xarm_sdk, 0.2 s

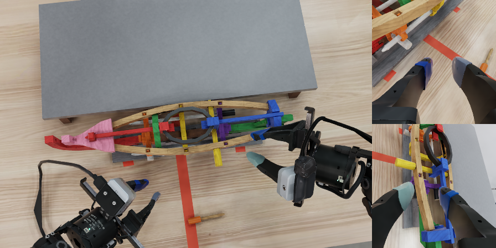R 265 -113 135, 43 81 -41, 78 -10 62, 32. L 224 63 71, 49 -74 -47, -80 -59 12, 23. Camera 130 14 824, 26 -3 -97, -12 -99 0
right.set_servo_cartesian([264.6, -112.8, 134.9, 123.2, -42.0, 128.6])
right.set_gripper_position(277)
left.set_servo_cartesian([223.7, 63.4, 70.8, 166.1, -61.4, -41.0])
left.set_gripper_position(195)

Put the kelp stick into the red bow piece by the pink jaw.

right.set_servo_cartesian([267.0, -99.5, 150.7, 127.7, -49.0, 120.3])
right.set_gripper_position(280)
left.set_servo_cartesian([209.2, 51.6, 67.3, 172.2, -59.4, -54.8])
left.set_gripper_position(222)
